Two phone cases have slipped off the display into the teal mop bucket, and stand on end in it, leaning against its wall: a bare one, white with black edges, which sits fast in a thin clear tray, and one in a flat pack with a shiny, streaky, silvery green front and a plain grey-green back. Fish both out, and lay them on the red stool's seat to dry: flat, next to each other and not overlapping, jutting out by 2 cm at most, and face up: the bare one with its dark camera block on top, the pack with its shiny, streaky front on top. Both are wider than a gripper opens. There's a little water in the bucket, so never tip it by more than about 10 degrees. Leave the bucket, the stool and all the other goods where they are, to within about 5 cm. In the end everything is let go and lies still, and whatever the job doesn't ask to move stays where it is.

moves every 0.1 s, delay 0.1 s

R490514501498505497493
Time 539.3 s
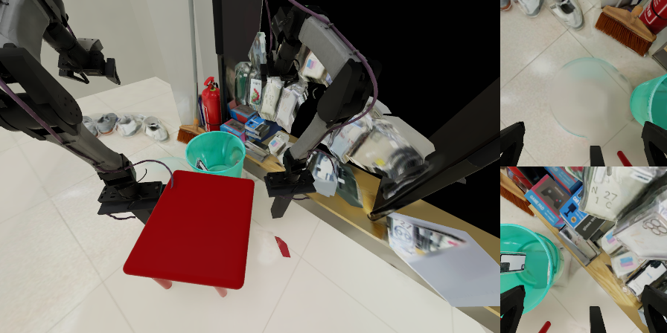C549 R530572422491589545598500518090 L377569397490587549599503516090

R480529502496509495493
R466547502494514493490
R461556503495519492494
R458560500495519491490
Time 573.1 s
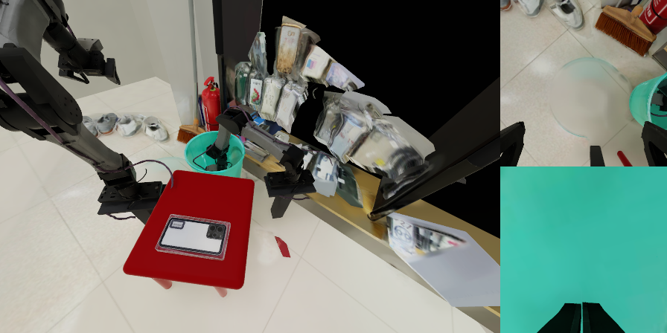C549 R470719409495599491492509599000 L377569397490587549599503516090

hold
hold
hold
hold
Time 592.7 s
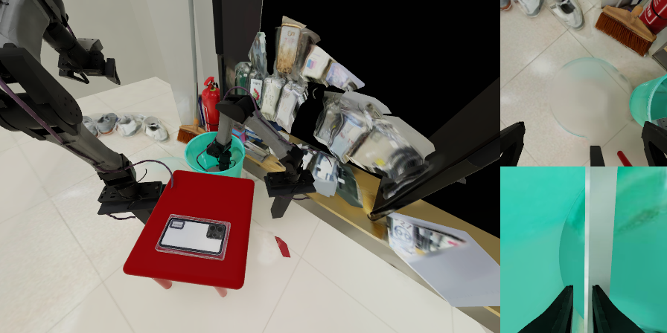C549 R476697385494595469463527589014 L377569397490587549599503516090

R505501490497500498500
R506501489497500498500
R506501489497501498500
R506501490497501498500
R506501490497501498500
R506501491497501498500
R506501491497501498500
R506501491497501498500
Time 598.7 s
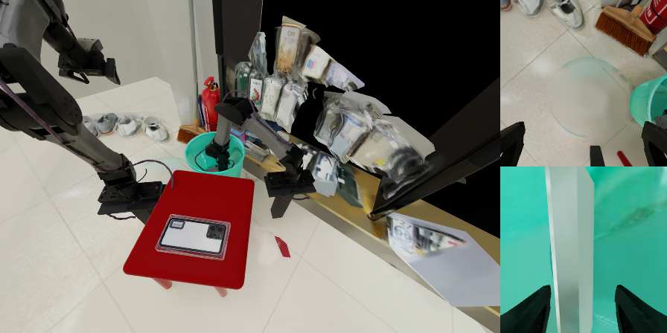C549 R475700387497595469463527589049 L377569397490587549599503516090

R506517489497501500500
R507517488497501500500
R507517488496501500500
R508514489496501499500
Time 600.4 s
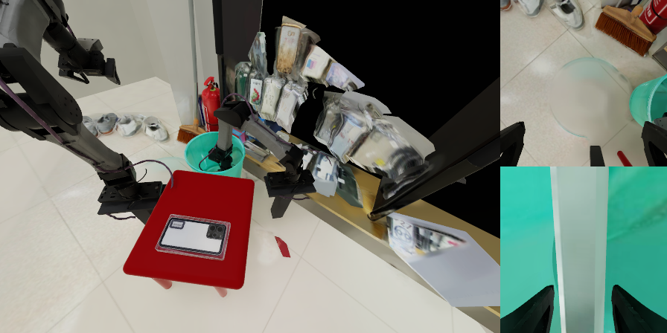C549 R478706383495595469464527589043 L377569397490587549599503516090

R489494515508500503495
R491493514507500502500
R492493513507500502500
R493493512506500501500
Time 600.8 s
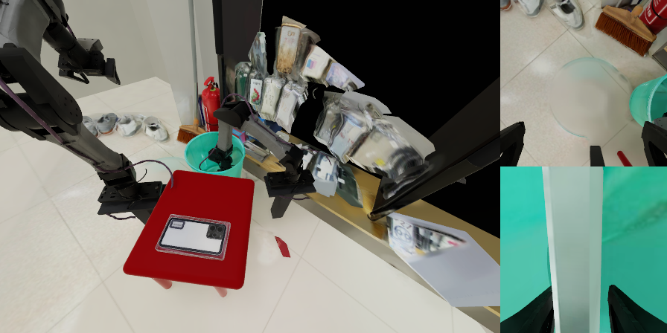C549 R477706384494595471464525590038 L377569397490587549599503516090

R493492512506500501500
R492492511505500502492
R491491509504500502492
R492493506503500502489
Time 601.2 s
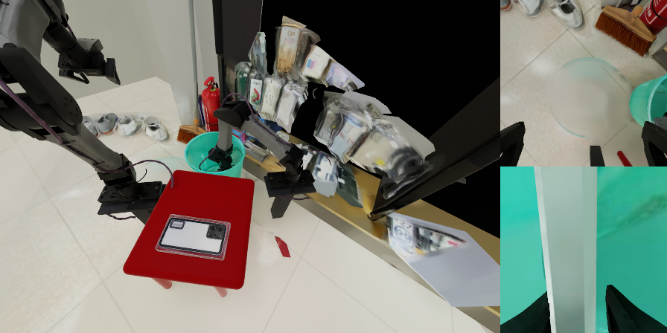C549 R477705386494597475464522591031 L377569397490587549599503516090

R495496503502500501493
R499499500500500500472
R500500499500499500476
R500500499499499500487
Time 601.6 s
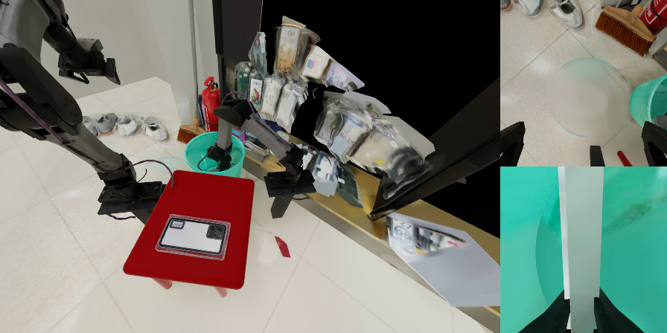C549 R476704387493597476463519591014 L377569397490587549599503516090

R500500499499499500487
R500500499499499500487
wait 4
R501486505498499498490
R502472512497499496490
R504449514493500491490
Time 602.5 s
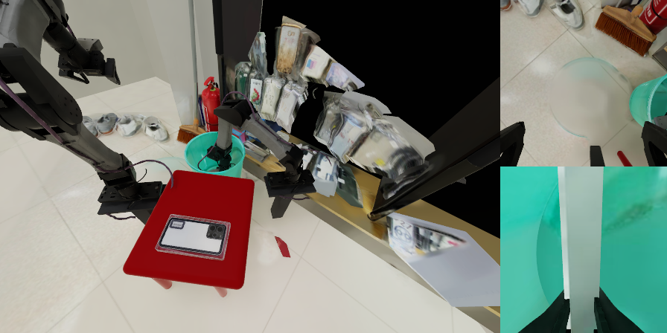C549 R476702387495597475463521590014 L377569397490587549599503516090

R507431515490502487490
R507419514489504487490
R510414508488506488490
R514412500487508488490
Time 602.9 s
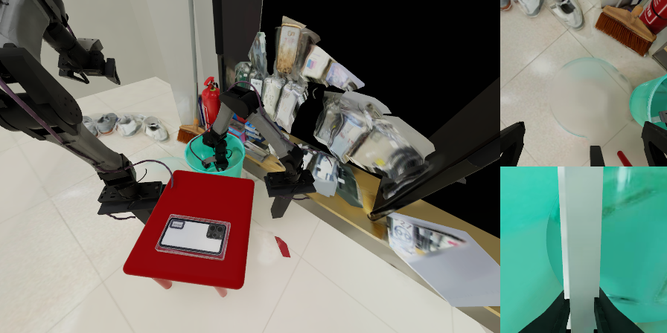C549 R471680396499596472466526591014 L377569397490587549599503516090

R515411495485510489490
R512410491484512490490
R510408489484515491490
R508408483483518492490
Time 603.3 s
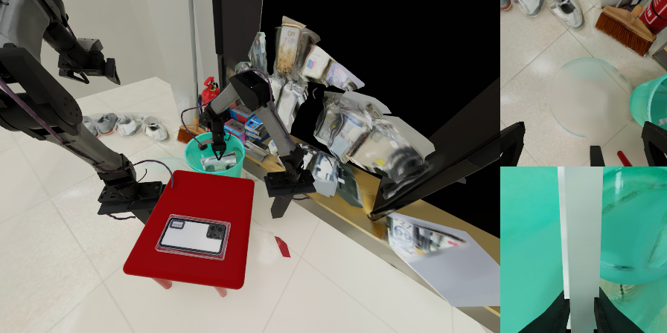C549 R470653398500594465474534590014 L377569397490587549599503516090

R507408477482520494490
R505411467481521496490
R502414460480522497490
R498419451479522499490
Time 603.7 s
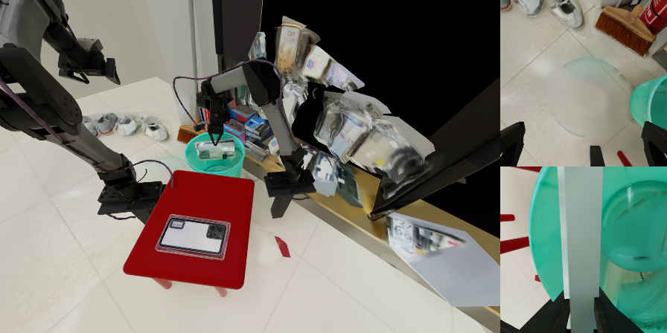C549 R469627393493589456488543589014 L377569397490587549599503516090

R494423445478522501490
R491429434476521503490
R488433430474521504490
R486441425471520506490
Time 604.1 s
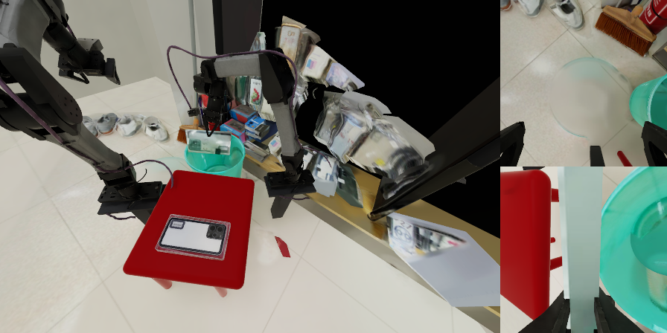C549 R466605377478581446500556583014 L377569397490587549599503516090

R483448423469518508490
R484463419467513510490
R484473417466508512490
R496495422467502509490
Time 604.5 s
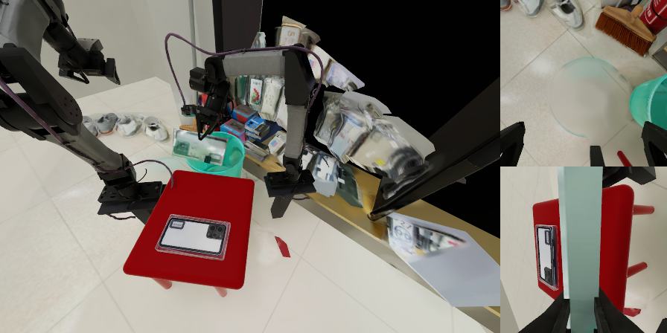C549 R466595347467561428505578563014 L377569397490587549599503516090

R505509429470497506490
R508517447475496504490
R506518460480496503490
R505515473485497503490
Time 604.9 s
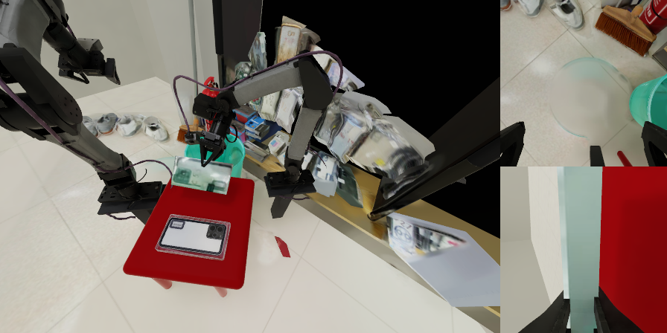C549 R473605330473546416508588546014 L377569397490587549599503516090

R508514479488497501490
R504505487491498502490
R499498493493499503490
R495492496494499505490
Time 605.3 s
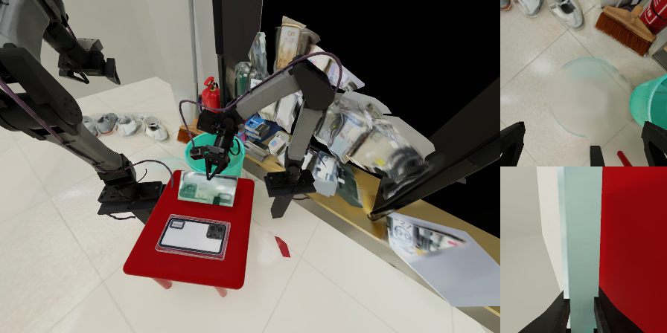C549 R475610326475543413509590542014 L377569397490587549599503516090

R496492496494499505490
R497493496494499504490
R497494497495499503490
R498495497496499502490
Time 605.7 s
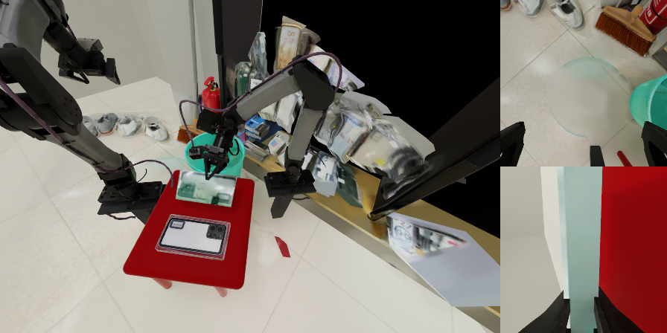C549 R474608326474540412507591540014 L377569397490587549599503516090

R499497498497499502490
hold
hold
hold
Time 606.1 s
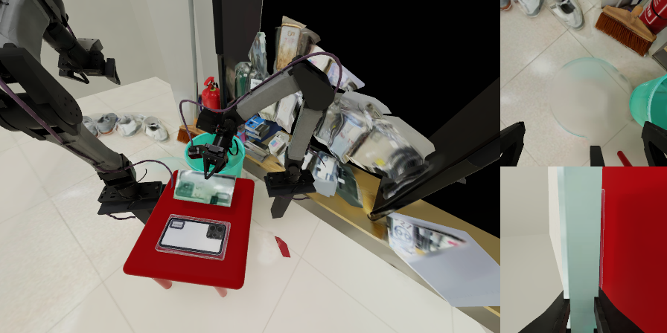C549 R474607325474537411505593537014 L377569397490587549599503516090

hold
R500502500
hold
R500502500
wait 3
R502511502
R504520504500502499490
R503524504
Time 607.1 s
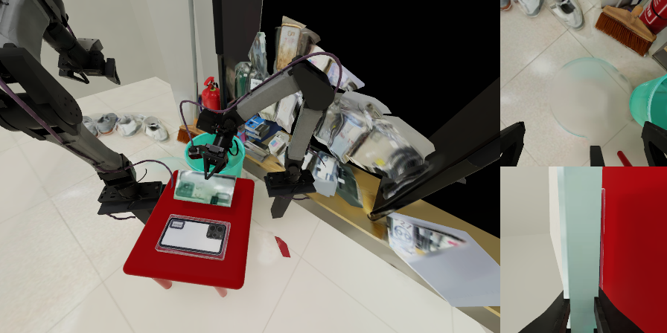C549 R475609325474537411505593537014 L377569397490587549599503516090

R500523504
R495515504503501502514
R494511504505501503512
R495508503509501502522
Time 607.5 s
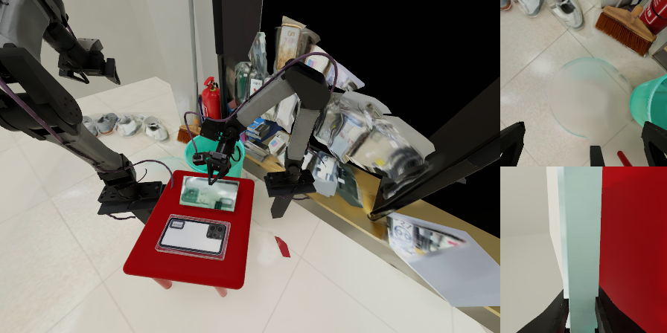C549 R476614325474537411507593537025 L377569397490587549599503516090

R495509503513501501513
R496509503516501500517
R496507503517501500511
R495503509517501500510
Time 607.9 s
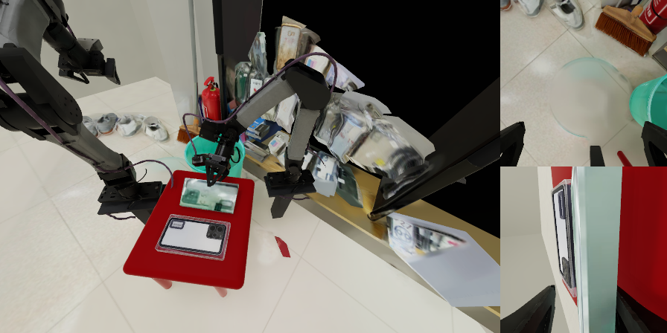C549 R476618324475545414508589545047 L377569397490587549599503516090

R495499514516502501500
R497496524514501502500
R500496531512501502500
R502493539510500502500
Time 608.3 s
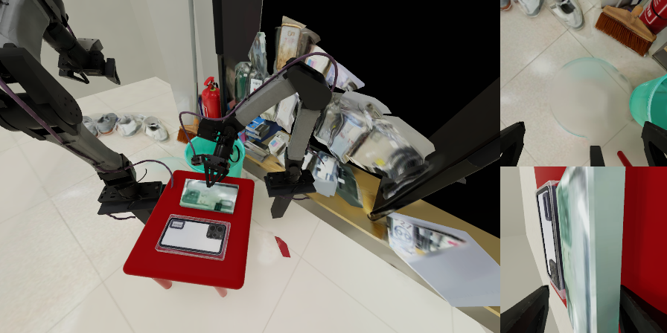C549 R475618328475553419508584553052 L377569397490587549599503516090

R504492542508500501500
R506481538506499500506
R509474532505498498506
R511466524504497497500
